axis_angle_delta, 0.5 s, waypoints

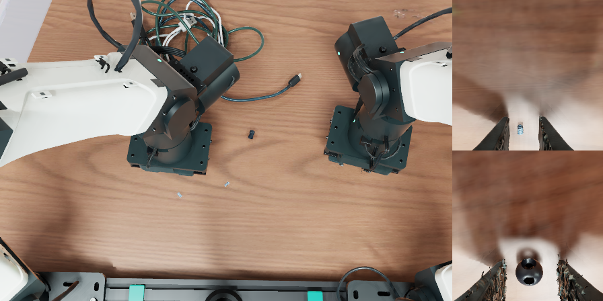R 209 -179 13, -2 0 -100, -24 -97 0, 35. L 196 76 13, -1 1 -100, -9 -100 0, 21. Camera -8 -9 685, 32 2 -95, 3 -100 -1

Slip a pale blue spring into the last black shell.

right position: -0.2 0.1 -0.1; rotation: 0.09 0.35 -0.93 1.3; gripper: 1.4
left position: 0.1 0.2 0.0; rotation: 0.26 -0.30 0.92 1.7; gripper: 0.0
